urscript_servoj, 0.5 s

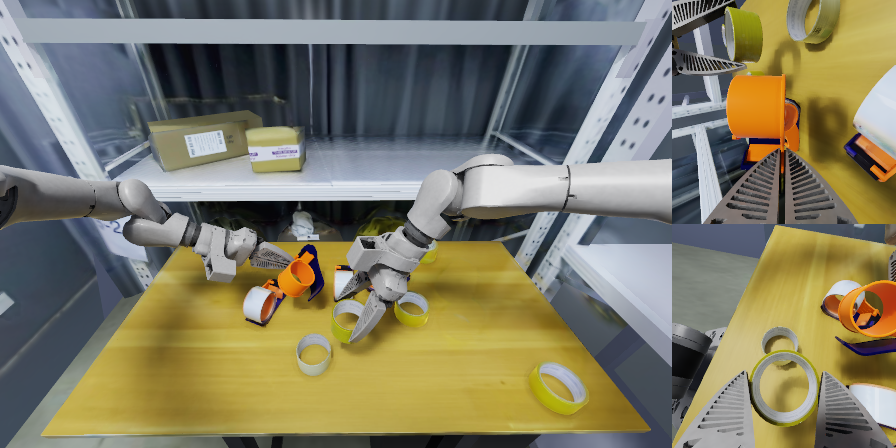R joints 39 -52 -103 -116 41 -34 47, 425 1 131, -8 48 -88, 97 23 4, 94. L joints -44 49 133 -60 47 -47 41, 589 154 138, 24 -80 -55, 3 57 -82, 4. Base. Camera 51 28 649, 82 0 -58, 1 -100 0
servoj([0.6788, -0.9079, -1.7965, -2.0193, 0.7104, -0.5897, 0.8144]) # right
rq_move(56) # right
servoj([-0.7597, 0.8601, 2.3189, -1.0457, 0.8170, -0.8116, 0.7098]) # left
rq_move(247) # left
set_base([0.000, 0.000, 0.0000])

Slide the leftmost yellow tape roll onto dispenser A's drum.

servoj([0.5873, -1.0622, -1.7076, -2.0351, 0.8223, -0.3782, 0.6598]) # right
rq_move(127) # right
rq_move(255) # left
